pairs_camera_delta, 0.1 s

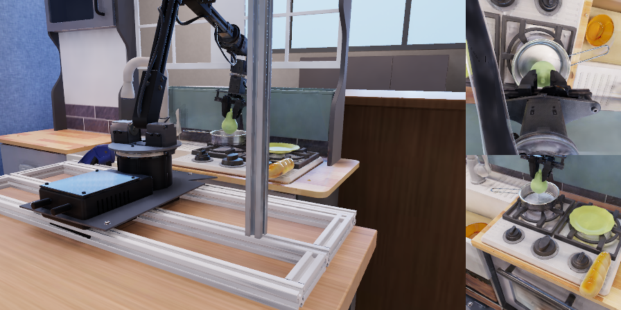R -4 -102 910, -16 97 16, -92 -21 34, 20. Camera 191, 0 -98 -21

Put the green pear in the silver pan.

position x=-1 y=+8 z=+0 rotation rx=-0.4 ry=-0.4 rz=-0.3 grip=-7
